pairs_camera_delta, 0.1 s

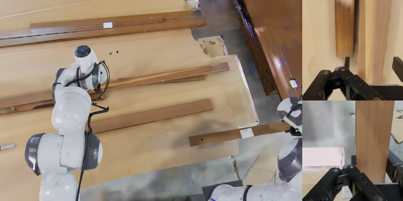R 662 126 1179, 0 36 93, 16 92 -35, 49. L -283 -84 1306, -1 36 93, -19 -92 35, 70. Camera 1260, 0 -36 -93

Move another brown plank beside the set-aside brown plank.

R: grip=-40 | L: position x=+0 y=-1 z=+17 grip=+1
